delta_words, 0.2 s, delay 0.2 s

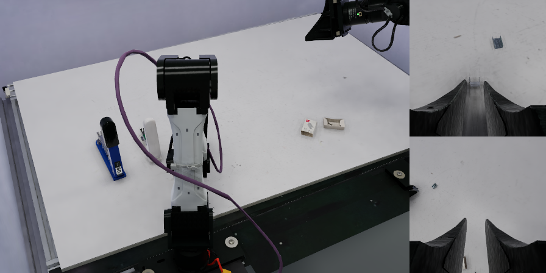R 275 543 989, -84 36 41, 51 27 82, 25. L -32 731 827, -1 29 96, 100 0 1, 21. Camera 755, 0 67 74, 100 0 0

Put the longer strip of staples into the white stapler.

R right 0 tipaway 0 open 1 L right 0 close 7
